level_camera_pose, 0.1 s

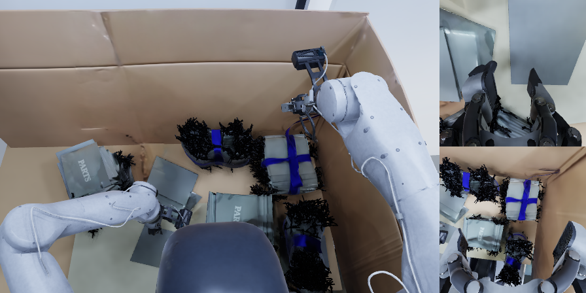R 220 680 485, -9 83 55, 98 -2 18, 120. L -203 1146 295, 12 99 -3, -25 0 -97, 38. Camera 1226, 0 88 47, 100 0 0
R555670371491583555598498518120 L449787324512599497475500403038

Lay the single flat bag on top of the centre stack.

R555670371491583555598498518121 L449787324512599497475500403042
